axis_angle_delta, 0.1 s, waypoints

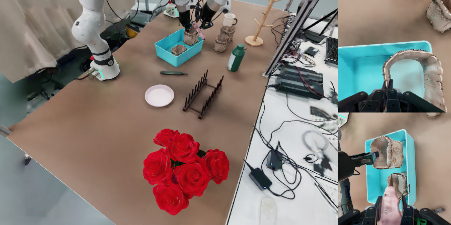R 483 -150 294, -49 25 -84, 81 -24 -54, 34. L 353 2 165, 10 30 -95, 94 -34 0, 3. Camera 826 -1098 776, -30 50 -81, 87 49 -2

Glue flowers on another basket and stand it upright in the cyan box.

right position: 0.0 0.0 0.1; rotation: -0.42 -0.37 -0.83 0.1; gripper: 0.0
left position: 0.0 0.0 -5.0; rotation: 0.73 0.29 0.62 0.4; gripper: 0.0
